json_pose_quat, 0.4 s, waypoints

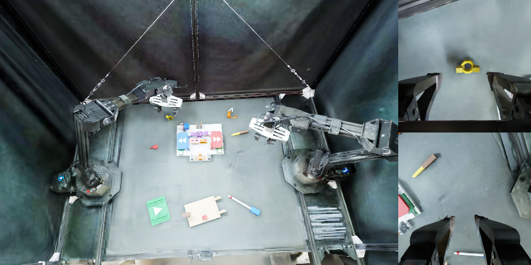R 97 -259 155, -1 1 -100, -48 -88 0, 28. L 327 152 46, -1 0 -100, -27 -96 0, 61. Camera -269 8 1036, 44 -1 -90, -5 -100 -2
{"right": {"position": [0.097, -0.259, 0.155], "rotation": [0.003, -0.968, 0.249, 0.004], "gripper": 0.028}, "left": {"position": [0.327, 0.152, 0.046], "rotation": [0.002, 0.990, -0.138, -0.003], "gripper": 0.061}}

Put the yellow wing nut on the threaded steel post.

{"right": {"position": [0.097, -0.256, 0.153], "rotation": [-0.001, -0.970, 0.245, 0.004]}, "left": {"position": [0.322, 0.149, 0.033], "rotation": [0.001, 0.975, -0.221, 0.000], "gripper": 0.062}}
